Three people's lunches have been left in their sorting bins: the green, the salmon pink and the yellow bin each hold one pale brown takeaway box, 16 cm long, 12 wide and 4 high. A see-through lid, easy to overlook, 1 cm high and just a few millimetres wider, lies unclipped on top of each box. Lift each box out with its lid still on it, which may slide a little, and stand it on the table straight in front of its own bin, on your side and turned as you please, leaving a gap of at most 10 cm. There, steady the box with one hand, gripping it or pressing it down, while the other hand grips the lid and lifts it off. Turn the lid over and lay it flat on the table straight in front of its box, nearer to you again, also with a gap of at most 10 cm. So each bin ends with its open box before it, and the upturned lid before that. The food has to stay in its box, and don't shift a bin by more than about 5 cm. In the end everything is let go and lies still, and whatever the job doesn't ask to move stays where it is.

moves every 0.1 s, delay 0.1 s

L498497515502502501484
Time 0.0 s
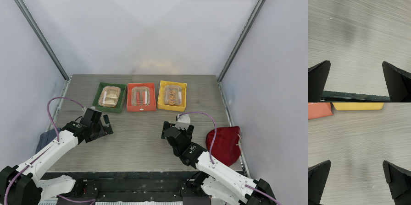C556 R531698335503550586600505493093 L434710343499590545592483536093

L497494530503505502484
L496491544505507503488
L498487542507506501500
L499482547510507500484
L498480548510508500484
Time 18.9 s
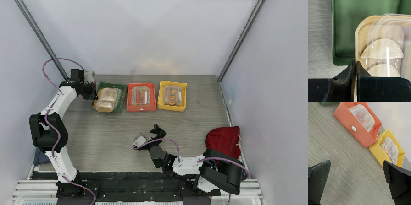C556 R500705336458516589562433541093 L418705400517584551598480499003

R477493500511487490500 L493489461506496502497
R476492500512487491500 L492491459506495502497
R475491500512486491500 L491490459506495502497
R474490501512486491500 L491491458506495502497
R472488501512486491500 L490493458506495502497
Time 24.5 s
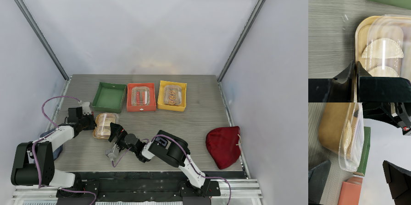C556 R452721349415524547477403508093 L416726366513579560598481504003

R501490500 L494509493497499502497
R501490500 L493509493497498502497
R501490500 L493509493497498502497
R501490500 L494509493497498502497
R501490500 L494509493497498502497
R501490500 L494509493497498502497
R501491500 L494509493498499502497
R501491500 L494509493497499502497
R501492500 L494509493497499502497
R502495500 L495509493497499503497
R502497500 L495509493497499503497
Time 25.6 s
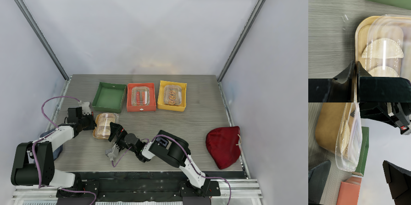C556 R451720349415524547477403508093 L416726366513579560598480504003

R502497500 L494509493497499503497
R501496500 L494509493497499503497
R501496500 L494509493497498503497
R501497500 L495509493497499503497
R501497500 L495509493497499503497
R501497499 L494509493497499503497
R501496500 L494509493497499503497
R501496500 L494509493497498503497
R501497500 L494509493497498503497
R501497500 L495509493497499503497
R501496500500500500460 L495509493497499503497
R501497500500500500460 L494509493497499503497
R501496500500500500460 L494509493497499503497
R501496500500500501460 L495509493497499503497
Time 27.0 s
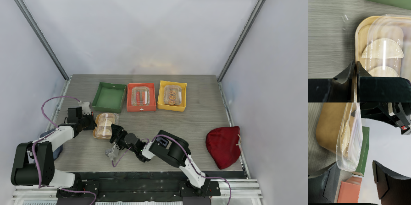C556 R452720349415524547477403508053 L416726366513579560598480504003

R501495500500500501460 L495509493497499503497
R501495500501500501472 L494509493497499503497
R501495500501500501492 L494509493497499503497
R501497500500500501495 L495509493497499503497
L495509493497499503497
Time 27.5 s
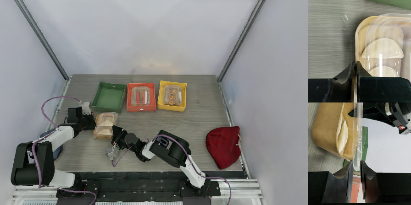C556 R451719349415523547478403507011 L416726366513579560598480504003

L494509493497499503497
L494509493497499503497
R501492499500500500504 L494509493497498503497
R501483499 L495509493497499503497
R501476499 L494509493497499503497
R502473499 L494509493497498503497
R508474498499501499490 L495509493497499503497
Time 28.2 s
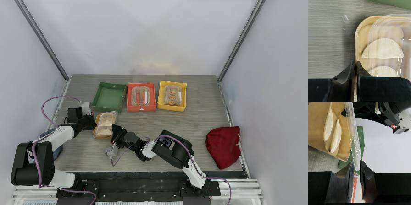C556 R451713349415521547479402507008 L416726366513579560598480504003

R515476498 L495509493497499503497
R526478493498501498493 L494509493497499503497
R535481489498500498493 L494509493497499503497
R527490490 L495509493497499503497
R523492487499501498493 L495509493497499503497
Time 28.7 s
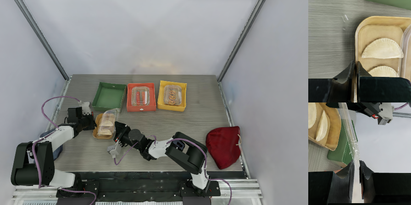C556 R459701347415521548479402507007 L416726366513579560598480504003

R518494485498503498493 L494509493497499503497
R520497481498504497493 L494509493497499503497
R514495486498503498493 L495509493497499503497
R511495487499503499493 L495509493497499503497
R510500489498504498493 L495509493497499503497
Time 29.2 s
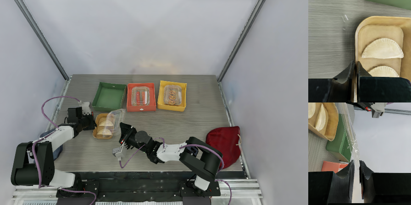C556 R466696343415521549479402507007 L416726366513579560598480504003

R512504489498504497493 L494509493497499503497
R510502489498504498493 L494509493497499503497
R509501491498504498493 L495509493497499503497
R508502492498504498493 L495509493497499503497
R508503492498504498493 L494509493497499503497
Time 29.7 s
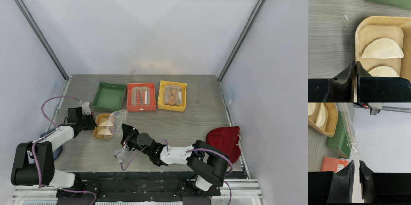C556 R469693340417522551478403508007 L416726366513579560598480504003

R508504491498503498493 L494509493497499503497
R507505493498503498493 L495509493497499503497
R505505495498503499493 L494509493497499503497
R503506496 L494509493497499503497
R501507496 L495509493497499503497
